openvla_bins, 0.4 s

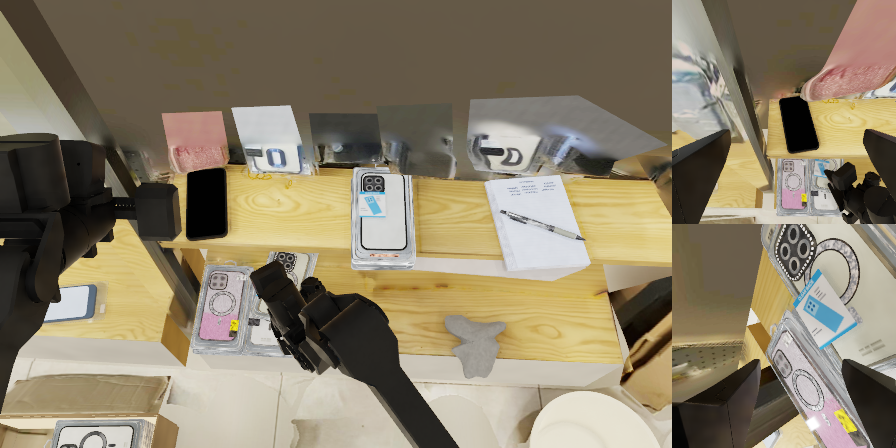R -135 141 1068, -46 -26 85, 28 86 42, 53. L -266 -39 663, 3 -36 93, 100 3 -2, 86. Camera 1100, -1 -49 -87

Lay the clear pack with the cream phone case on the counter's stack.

130 126 133 128 128 128 161 128 128 128 128 128 128 255
